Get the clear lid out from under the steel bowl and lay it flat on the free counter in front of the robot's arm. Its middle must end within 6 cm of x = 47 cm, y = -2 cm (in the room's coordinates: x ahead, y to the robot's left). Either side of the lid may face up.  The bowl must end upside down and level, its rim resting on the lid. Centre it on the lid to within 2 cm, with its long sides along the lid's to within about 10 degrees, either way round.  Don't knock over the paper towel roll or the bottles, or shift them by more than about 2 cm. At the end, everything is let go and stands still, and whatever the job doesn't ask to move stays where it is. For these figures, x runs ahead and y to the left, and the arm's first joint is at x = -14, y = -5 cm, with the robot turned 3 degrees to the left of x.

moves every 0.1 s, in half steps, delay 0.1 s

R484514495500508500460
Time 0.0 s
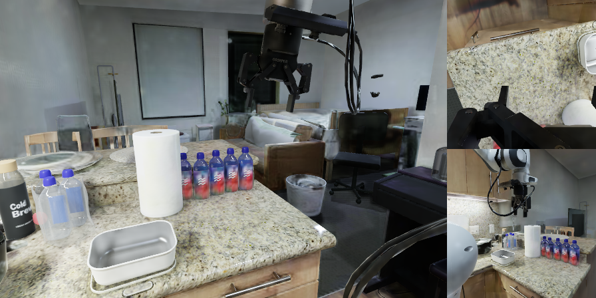C514 R522514378485599504402486483088e599445276

R466526491498518501460
R444544484499530503460
R427554481500536504469
R426556480500536504479
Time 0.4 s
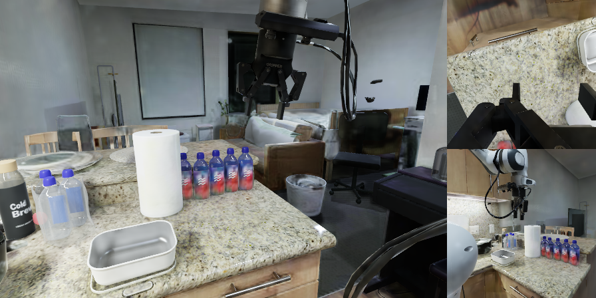C514 R518517377486599505401486491061e597445277

R425556478498538505489
R426556480498542505500
R430552482498540505500
R428554483499540507500
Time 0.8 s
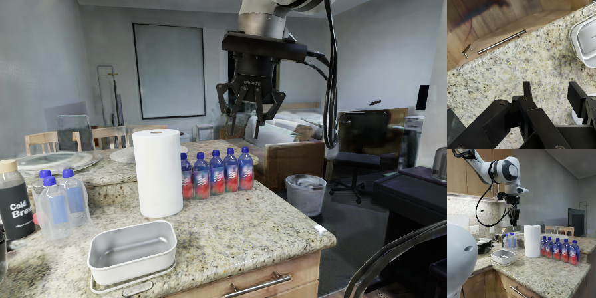C514 R507526374486599507401486509044e594445279

R428554483499542507500
R434552485498540505500
R431554484497542506500
R430556487498542505500
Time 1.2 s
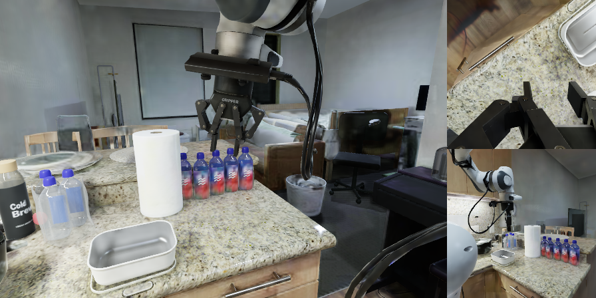C514 R497534370486599510405484527044e590444282

R434552489498540505500
R434554489500540504500
R433554492501542502500
R435550496501540502500
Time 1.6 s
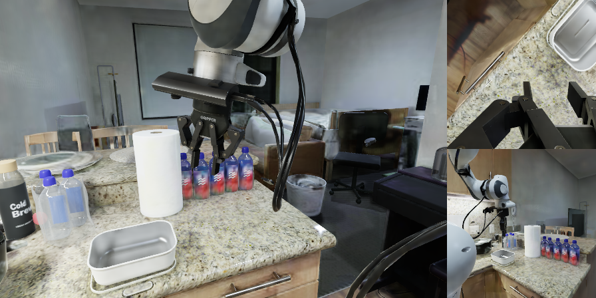C514 R487542366485598511413482545044e585444287

R429552494499540503500
R423550495500540504500
R424548497500538504500
R421550496498538505500
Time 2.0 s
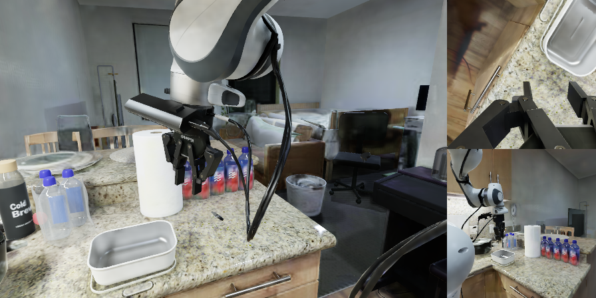C514 R478550363487598514423481561044e580445293

R418552493497540504500
R421548496497538504500
R416550494497540506500
R413550493497540506500
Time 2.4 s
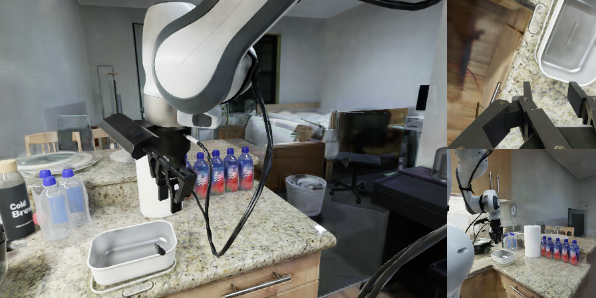C514 R469558360490598517436481574044e574446303

R416548490497536506500
R433534492497526506500
R442530496497524504500
R452524503499522503500
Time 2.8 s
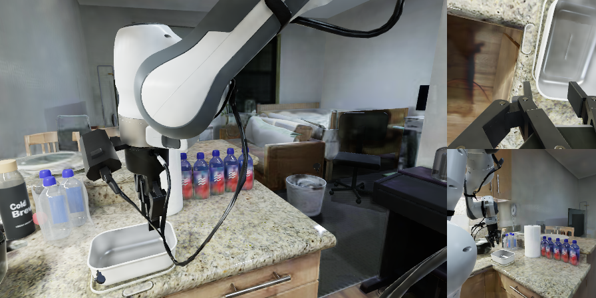C514 R459565358490598517448481583044e568450314

R456520502501520502500
R462518500501518502500
R467514501500516500500
R472512503500514500500
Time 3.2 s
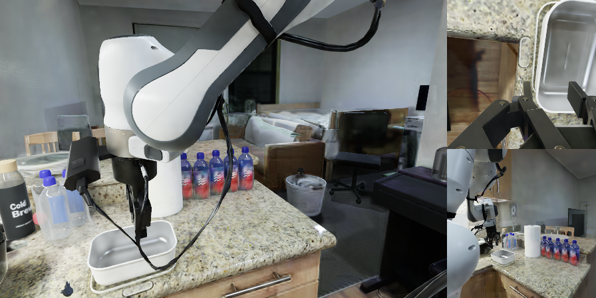C514 R454569357490598517456480588044e564453318

R476510506502512499500
R480510506502512499500
R480510506502512499500e474512498
R484506504501510497500e476510492
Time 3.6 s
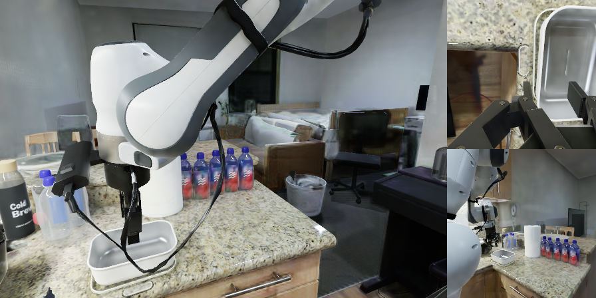C514 R451571356490598517460480590044e562455320

R487502505501508497500
R489498501499506498500
R494496501499506498500
R496496502499506498500
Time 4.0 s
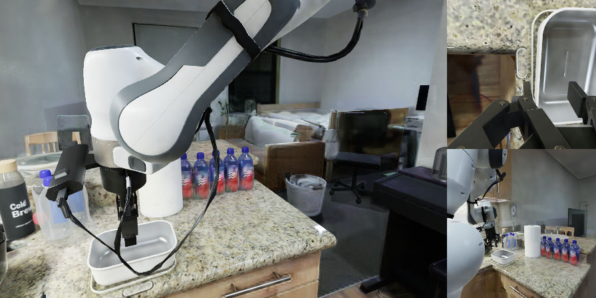C514 R450572356491598518462479590044e559455319

R496496502499506498500
hold
hold
hold
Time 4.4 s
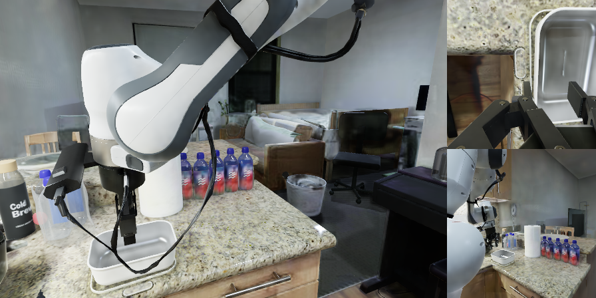C514 R449571357491598519463479591044e559456319

hold
hold
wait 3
R499530503
R499560507
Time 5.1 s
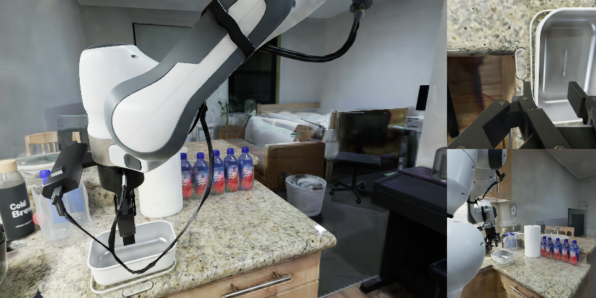C514 R449572357492598518464480591044e558456319

R499584512
R494580514
R489574514e462528513
R487562514505496504500e463524503
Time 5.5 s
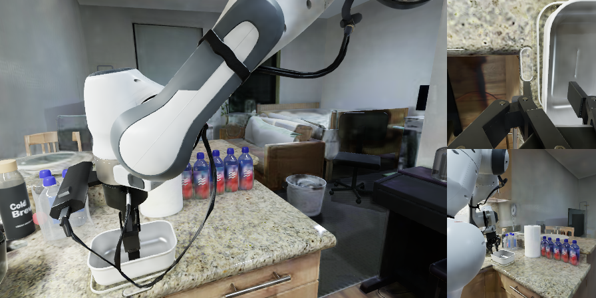C514 R451582357495598517465483592044e555459322

R486550512505496504500
R484538508505496504500
R484530508503496505500
R485526510503496505500
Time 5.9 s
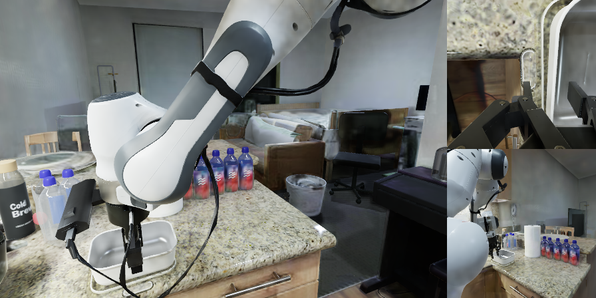C514 R451590358496598517465483592044e550462323

R488524511503496505500e480510488
R487522509504496507500e477508482
R487520505503496505500
R488520499503494505500
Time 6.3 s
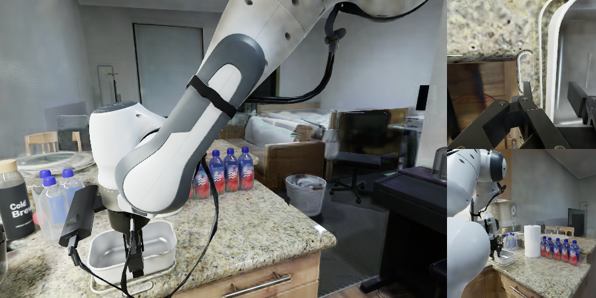C514 R450594360496598518466482592044e548464322

R489514501500492504500
R491510505500494504500
R491506505501494506500e495502494
R490504503501494506500e495500494
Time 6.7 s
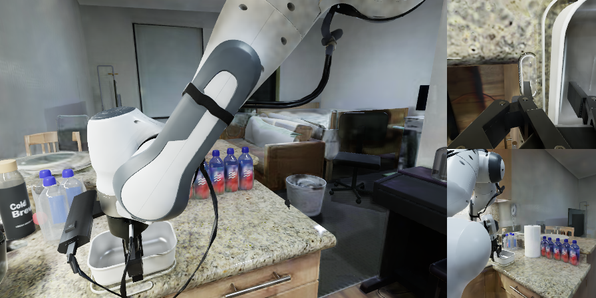C514 R450595360496598519466481592044e546465321

R491502500498494505500
R492502497498492505500
R496502500500494504500
hold
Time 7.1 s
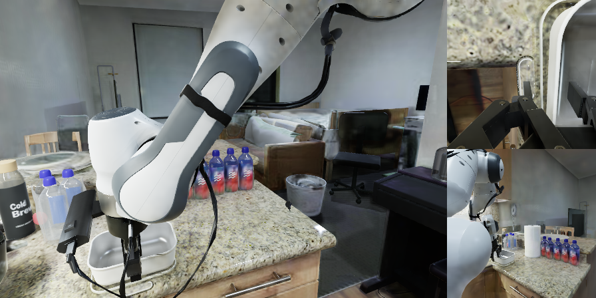C514 R449595360494598519465481592044e545465320

R502502499
R505502497
R505500497
R504498498
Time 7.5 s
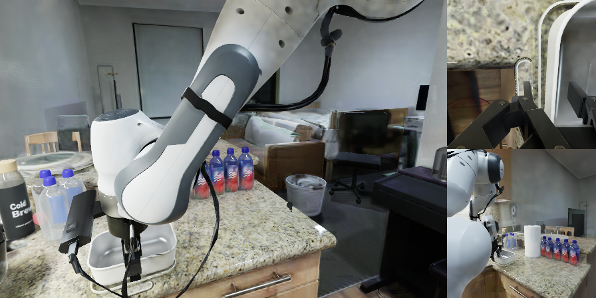C514 R449596360493598519464480591044e545465320

R504498498
R502496499
R502496499
R503496501
R503496501500500500460
R503496501500500500460
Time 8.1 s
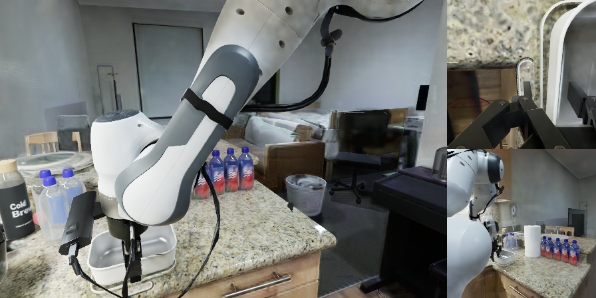C514 R449596360493598519464480591043e545465320

R502496499500500500460
R502496499500500500468
R502496499500500500478
R502498499500500500488
